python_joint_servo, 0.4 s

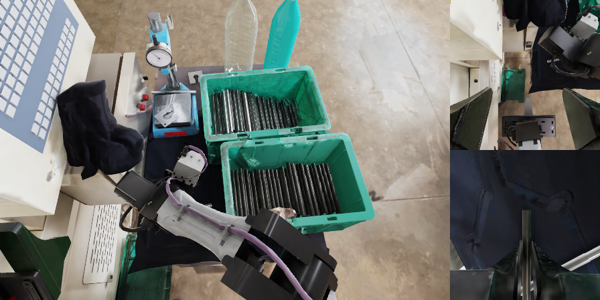R joints 55 123 84 -35 35 79, 314 103 19, 60 -13 -79, -42 -89 -17, 10. L joints 8 48 93 -81 7 5, 155 234 369, 81 -1 -59, -1 -100 0, 87. Camera 107 -10 706, 43 -2 -90, -5 -100 0
right.servo_j([0.966, 2.142, 1.470, -0.606, 0.604, 1.376])
right.gripper.move(0.010)
left.servo_j([0.138, 0.844, 1.618, -1.407, 0.115, 0.089])
left.gripper.move(0.087)

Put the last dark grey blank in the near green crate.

right.servo_j([0.958, 2.010, 1.407, -0.600, 0.595, 1.377])
right.gripper.move(0.000)
